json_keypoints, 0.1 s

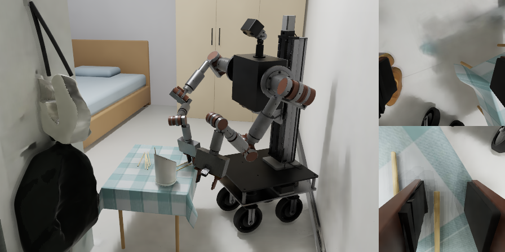R 342 -49 23, -20 -8 -98, -44 90 1, 30. L 460 444 160, 24 0 -97, 60 -78 15, 72. Camera 988 1678 923, -32 -88 -34, -94 34 0
{"right": {"points": [365.4, -38.9, 140.4, 352.8, -71.4, 22.9, 330.8, -26.6, 23.4]}, "left": {"points": [430.8, 444.1, 276.1, 487.9, 408.2, 166.7, 432.4, 480.1, 152.7]}}

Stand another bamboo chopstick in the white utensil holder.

{"right": {"points": [365.3, -38.8, 140.5, 352.5, -70.8, 23.0, 330.9, -27.0, 23.5]}, "left": {"points": [430.8, 444.2, 276.1, 487.9, 408.4, 166.7, 432.3, 480.3, 152.8]}}
